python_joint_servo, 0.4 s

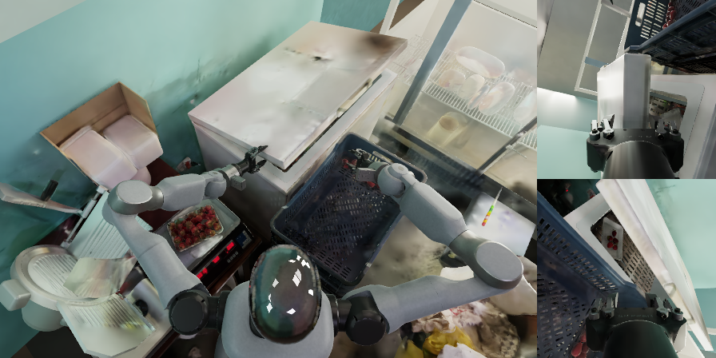R joints -111 -26 69 106 31 -17 -23, 612 -283 383, 73 26 -63, 66 -5 75, 49. L joints 141 48 -70 -95 -30 -4 -22, 667 45 313, 70 -66 -26, -39 -4 -92, 63. Camera -130 39 1449, 51 0 -86, 3 -100 2
right.servo_j([-1.935, -0.450, 1.208, 1.853, 0.548, -0.303, -0.409])
right.gripper.move(0.049)
left.servo_j([2.458, 0.836, -1.222, -1.659, -0.515, -0.070, -0.383])
left.gripper.move(0.063)

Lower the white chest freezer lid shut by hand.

right.servo_j([-1.934, -0.450, 1.206, 1.855, 0.547, -0.303, -0.409])
right.gripper.move(0.050)
left.servo_j([2.588, 0.904, -1.209, -1.643, -0.401, 0.063, -0.523])
